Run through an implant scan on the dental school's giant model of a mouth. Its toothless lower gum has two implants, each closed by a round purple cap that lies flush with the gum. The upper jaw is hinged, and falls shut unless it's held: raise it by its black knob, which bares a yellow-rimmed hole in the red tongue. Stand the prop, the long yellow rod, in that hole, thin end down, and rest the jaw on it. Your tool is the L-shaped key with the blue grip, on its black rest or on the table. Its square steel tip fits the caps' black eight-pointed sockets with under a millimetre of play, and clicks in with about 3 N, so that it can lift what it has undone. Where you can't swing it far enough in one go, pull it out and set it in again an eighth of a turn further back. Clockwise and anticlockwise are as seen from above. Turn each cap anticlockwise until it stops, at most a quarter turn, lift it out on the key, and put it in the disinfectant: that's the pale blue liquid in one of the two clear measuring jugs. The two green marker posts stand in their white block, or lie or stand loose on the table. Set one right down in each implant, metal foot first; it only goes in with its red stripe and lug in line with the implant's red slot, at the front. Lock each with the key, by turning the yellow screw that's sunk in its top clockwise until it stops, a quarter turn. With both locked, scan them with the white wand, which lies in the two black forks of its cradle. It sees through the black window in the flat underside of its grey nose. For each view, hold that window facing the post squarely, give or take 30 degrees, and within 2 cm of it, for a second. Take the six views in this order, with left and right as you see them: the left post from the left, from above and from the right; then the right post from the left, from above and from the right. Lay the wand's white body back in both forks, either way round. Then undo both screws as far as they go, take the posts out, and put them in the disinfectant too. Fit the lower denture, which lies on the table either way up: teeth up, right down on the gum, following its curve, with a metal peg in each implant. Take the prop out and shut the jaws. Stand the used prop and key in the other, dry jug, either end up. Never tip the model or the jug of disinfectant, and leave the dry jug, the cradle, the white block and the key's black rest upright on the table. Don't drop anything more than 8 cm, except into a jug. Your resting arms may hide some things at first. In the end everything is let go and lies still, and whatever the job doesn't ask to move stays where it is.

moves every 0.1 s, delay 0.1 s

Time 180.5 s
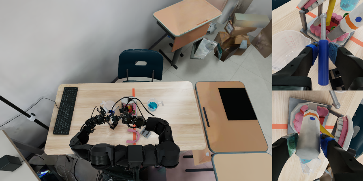C561 R480785361487586548473450582032e539741321 L461794368570541559565500424016e421740294

hold
hold
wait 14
R504500499500503507490
R507500499501506513490
R513502498502509515490
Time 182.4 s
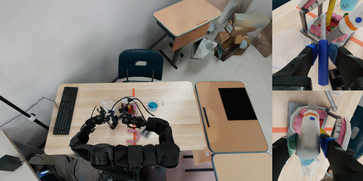C561 R480785360480585550480447583032e542742319 L461794368570541559565500424016e421740294

R512501497502509516490
R510501496502508517490e522517474
R511501497502508517490e520517472
R510504495501509517490
R510503497502509516490
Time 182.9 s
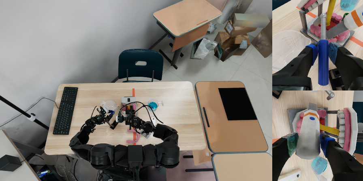C561 R485786359465575556509443582032e553748309 L461794368570541559565500424016e421740294

R510503497502509516490
R510505496502509516490
R510507496502509516490
R510508496502509516490
R510509496502509516490
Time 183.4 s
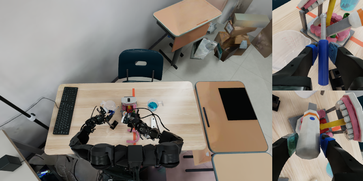C561 R488788357453561564538448577032e560751299 L461794368570541559565500424016e421740294

R510510496502509516490
R509511496502509516490
R508510496501509516490
R508511496501509516490
R507511496502510515490e493507478
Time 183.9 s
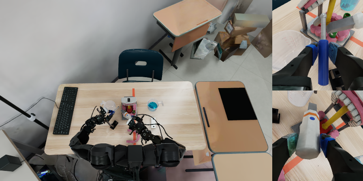C561 R491792355447543573562461568032e561754289 L461794368570541559565500424016e421740294

R505508497501506509490e493505485
R503507497500505508490
R503504500501505510490
R503506499501506511490
R502506498500504506490
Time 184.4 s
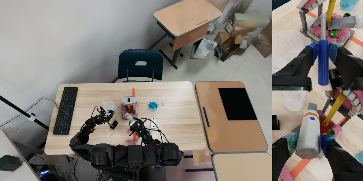C561 R492796353448533579575473561032e558756283 L461794368570541559565500424016e421740294

R503505499501504506490
R502504499501504509490
R502506498501505510490
R502506497500503505490
R501503499
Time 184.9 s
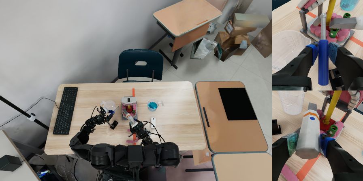C561 R493799352449527582581481556032e556757280 L461794368570541559565500424016e421740294

hold
R501498501
R500498501
R501498501
R500498501
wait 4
R499499500
R498498499
R498498499
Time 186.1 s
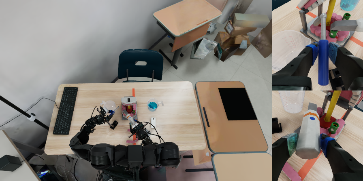C561 R493799352450527582581482556032e555757279 L461794368570541559565500424016e421740294

hold
hold
R500502499
R500502499
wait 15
R500498500497504506490
R501497500494507512490
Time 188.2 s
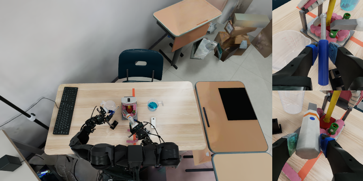C561 R493798352451527583582484554032e555757279 L461794368570541559565500424016e421740294

R501496499492508515490
R501497499491508515490
R500497499490508516490
R500497499490509516490
R500497500490509516490
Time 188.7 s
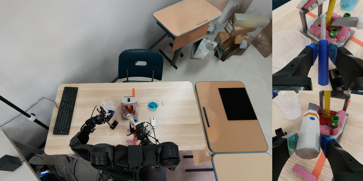C561 R494798351457530585590515541032e552758275 L461794368570541559565500424016e421740294

R499497499490508516490
R499497499491508516490
R498497500491509516490
R498497500490509516490
R498496500490508516490
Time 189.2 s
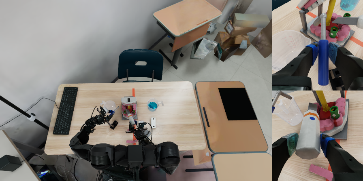C561 R493797351462535586587544521032e548758271 L461794368570541559565500424016e421740294

R498497501491508516490
R498497501491508516490
R498498501490508516490
R498498501490509515490
R497497502491509515490
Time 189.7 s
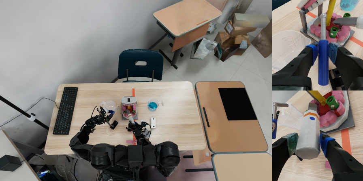C561 R493797351465541584574567498032e544759268 L461794368570541559565500424016e421740294

R497498502491509516490e497501501
R498499502490508516490e500501503
R497499502491507515490
R498497504492508514490
R498497503492508514490
